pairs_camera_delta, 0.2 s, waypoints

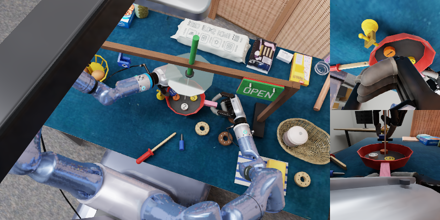R 197 -23 1092, -96 -17 24, 24 -91 33, 17, tips -22 87 131, -28 123 131, -29 83 76, -47 87 73, -63 88 64. L 31 -74 1056, 26 67 69, 86 -49 16, 31, tips 32 83 134, 38 133 132, 36 85 76, 53 87 71, 70 91 66. Camera 1083, 0 -35 -94

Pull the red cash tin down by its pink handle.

R: grip=-17 thumb thumb_x=+0 thumb_y=+0 thumb_z=+0 index index_x=+0 index_y=-1 index_z=+0 | L: position x=+18 y=-11 z=+7 rotation rx=+0.1 ry=-0.6 rz=-1.3 grip=-31 thumb thumb_x=+0 thumb_y=+0 thumb_z=+0 index index_x=+0 index_y=+0 index_z=+0
